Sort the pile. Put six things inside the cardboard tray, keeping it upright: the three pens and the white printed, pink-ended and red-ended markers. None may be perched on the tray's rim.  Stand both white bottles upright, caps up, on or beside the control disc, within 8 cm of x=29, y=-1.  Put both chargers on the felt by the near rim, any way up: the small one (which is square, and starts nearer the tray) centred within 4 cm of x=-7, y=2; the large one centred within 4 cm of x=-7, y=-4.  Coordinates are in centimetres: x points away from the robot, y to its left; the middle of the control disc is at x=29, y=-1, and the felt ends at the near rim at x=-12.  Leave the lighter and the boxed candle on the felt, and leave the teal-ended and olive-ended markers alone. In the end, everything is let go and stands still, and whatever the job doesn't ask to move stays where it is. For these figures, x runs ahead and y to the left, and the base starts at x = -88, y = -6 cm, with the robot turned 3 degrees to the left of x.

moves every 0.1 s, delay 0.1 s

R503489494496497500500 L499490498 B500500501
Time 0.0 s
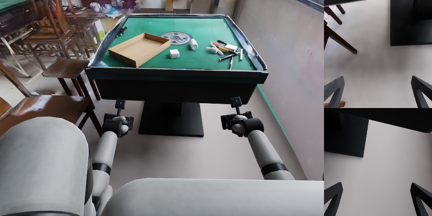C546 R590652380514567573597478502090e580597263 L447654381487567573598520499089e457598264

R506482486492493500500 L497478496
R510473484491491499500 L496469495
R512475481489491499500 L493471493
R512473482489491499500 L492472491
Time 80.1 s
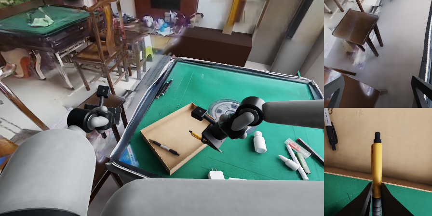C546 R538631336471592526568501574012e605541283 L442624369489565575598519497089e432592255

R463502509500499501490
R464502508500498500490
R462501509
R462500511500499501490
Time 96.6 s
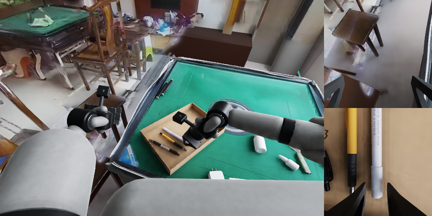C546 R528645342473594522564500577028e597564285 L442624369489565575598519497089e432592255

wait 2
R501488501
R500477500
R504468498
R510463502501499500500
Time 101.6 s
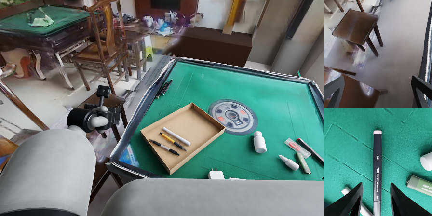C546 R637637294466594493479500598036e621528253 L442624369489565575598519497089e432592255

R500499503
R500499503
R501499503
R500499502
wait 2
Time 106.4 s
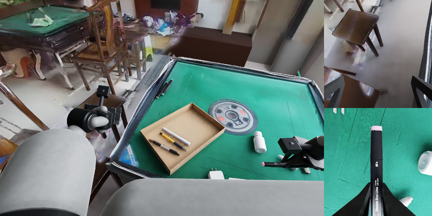C546 R603633311465594502509501600015e620520251 L442624369489565575598519497089e432592255

R468498521501508499490
R467498521501509499490
R467498521502509500490
R467498520502508500490
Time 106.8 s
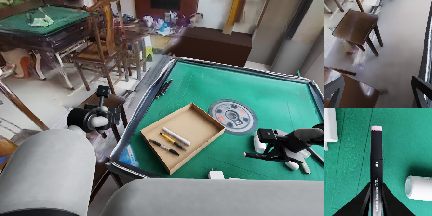C546 R590633319466594507521501598015e620523254 L442624369489565575598519497089e432592255

R468499520501509500490
R466498520501508500490
R466498521502508500490
R466497522502508500490
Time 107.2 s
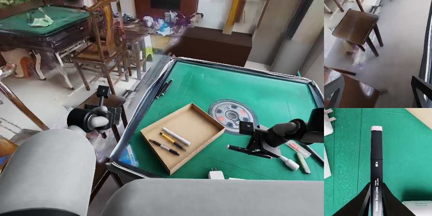C546 R578633324467594510533502594015e619528259 L442624369489565575598519497089e432592255

R467496522502508500490
R467496522502508500490
R466497522501509500490
R466497522501509500490
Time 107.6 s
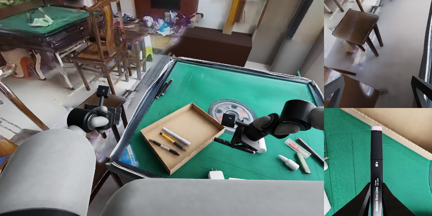C546 R565633332468594514545502589015e617536266 L442624369489565575598519497089e432592255

R467498521501508500490e489529519
R469500520501509499490e487531519
R468502516500509499490
R464502514500508500490
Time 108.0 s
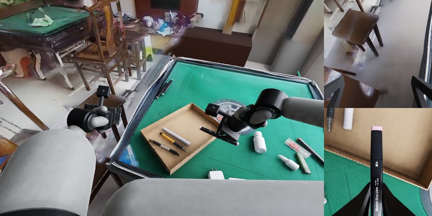C546 R551632340470594518555501584015e612546275 L442624369489565575598519497089e432592255

R468501520501509500490
R469500521501509500490
R467501518500509500490
R467501517500509500490
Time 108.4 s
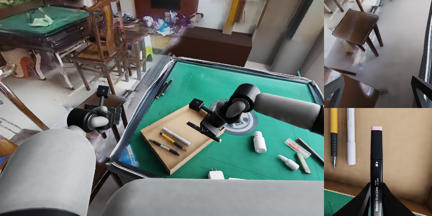C546 R539632348473593523565500576015e603557282 L442624369489565575598519497089e432592255

R467500517500509500490
R472508514500507500490
R478515512500506500490e472530505
R488515508500504499490e479525500
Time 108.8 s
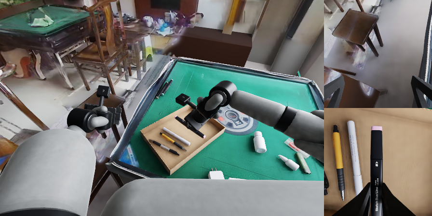C546 R527634354474593525572502569015e594567287 L442624369489565575598519497089e432592255

R497516504500503498490
R501516501
R504515502
R503513501
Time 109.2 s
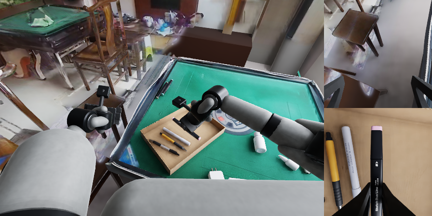C546 R527639355476593526574500567015e589573287 L442624369489565575598519497089e432592255

R501510500
R501508501e496510495
R502508501e496511495
R502509499
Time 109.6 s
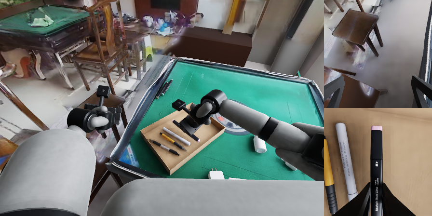C546 R527643355476593526574500567015e588575286 L442624369489565575598519497089e432592255

R501507500
R502505502
R503503502500500499516
R503502501500500499516
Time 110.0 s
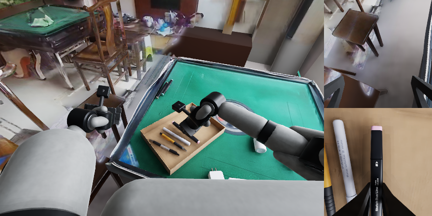C546 R526644355476594526574501567015e587576286 L442624369489565575598519497089e432592255

R503501502500500499514e498504498
R503501502e498504498
R502501500
hold
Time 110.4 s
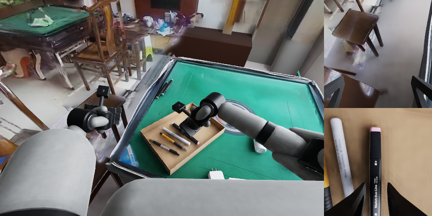C546 R527645355476594525574501568028e587577285 L442624369489565575598519497089e432592255

R501499502
hold
hold
hold
hold
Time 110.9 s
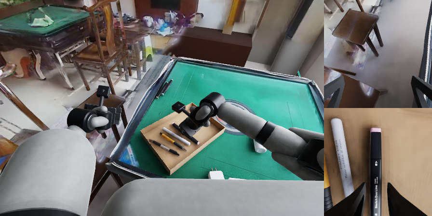C546 R527645355476594526574500568028e587577285 L442624369489565575598519497089e432592255

hold
hold
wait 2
R500488500
R500476500
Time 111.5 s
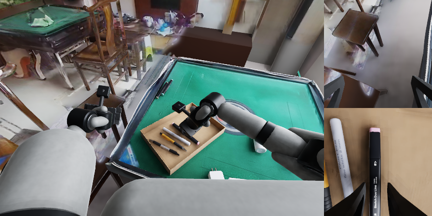C546 R527644355477594525574500568028e587577285 L442624369489565575598519497089e432592255

R504467499
R512467499501501500500
R527478497501503499500
R535490494501504499500e523499483
